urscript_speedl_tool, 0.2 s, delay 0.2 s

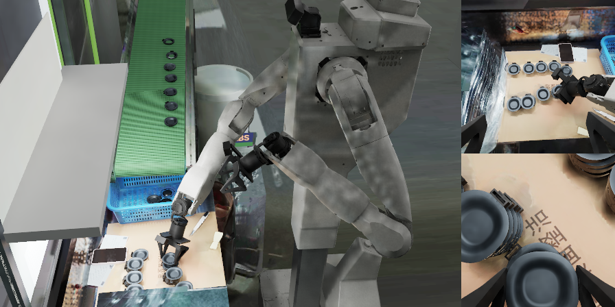R -235 1381 1303, -27 84 -46, -85 2 52, 61. L -24 944 1224, -79 61 -6, -7 1 100, 89. Base. Head -6 61. Camera 1418, 0 56 83, 100 0 0

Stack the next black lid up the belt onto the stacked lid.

speedl(in_tool([0.008, -0.005, 0.014, -0.01, 0.00, 0.00]), a=5) # right
rq_move(99) # right
speedl(in_tool([0.000, 0.000, 0.000, 0.00, 0.00, 0.00]), a=5) # left
rq_move(3) # left
set_base([0.000, 0.000, 0.00])
set_head([0.00, 0.00])
